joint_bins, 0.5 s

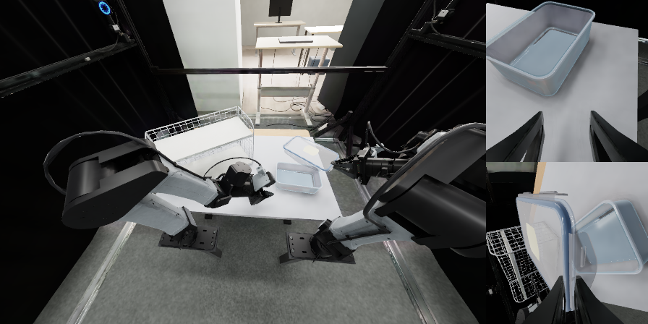R joints -48 84 59 -77 -55 -11, 239 -292 174, 53 63 -57, -40 -40 -82, 12. L joints -50 83 16 34 16 10, 183 -59 64, 31 -80 -51, -93 -37 0, 45. Camera -90 7 570, 63 7 -77, 8 -100 -3

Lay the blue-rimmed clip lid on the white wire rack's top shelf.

129 127 128 131 128 130 0 128 128 128 127 128 127 115
